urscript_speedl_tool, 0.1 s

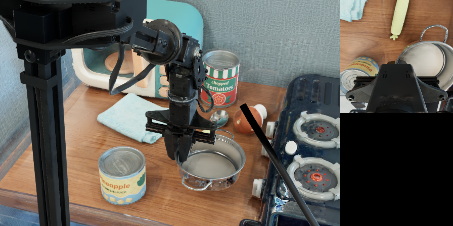R 14 470 540, -1 100 0, 96 1 -29, 9. Camera 536, 0 60 80, 100 0 0

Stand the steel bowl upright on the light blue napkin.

speedl(in_tool([0.001, -0.002, 0.003, 0.00, 0.00, 0.00]), a=5)
rq_move(255)
